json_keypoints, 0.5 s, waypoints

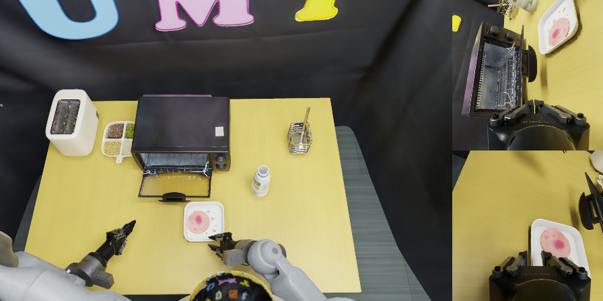R 286 71 48, 33 58 -75, 91 1 41, 25. L 337 325 115, 78 -43 -46, -51 0 -86, 3. Camera 14 -1 1319, 44 1 -90, -1 -100 -1
{"right": {"points": [246.1, 1.1, 137.2, 265.1, 70.5, 38.6, 306.0, 70.8, 56.9]}, "left": {"points": [244.3, 376.6, 170.6, 331.6, 325.2, 105.2, 343.4, 325.1, 125.3]}}

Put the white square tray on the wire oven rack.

{"right": {"points": [253.0, 16.9, 115.5, 282.5, 86.5, 21.7, 300.8, 86.7, 29.8]}, "left": {"points": [244.6, 376.0, 170.1, 332.3, 324.3, 105.5, 344.1, 324.1, 126.0]}}
